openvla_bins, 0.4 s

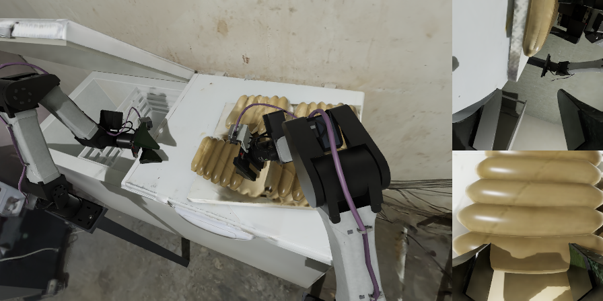R 45 42 755, -75 17 64, 26 -81 53, 76. L -239 8 814, 99 13 5, 12 -63 -77, 68. Camera 980, -19 -56 -81

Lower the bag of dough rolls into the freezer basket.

128 128 128 128 128 128 222 157 139 136 138 144 141 199
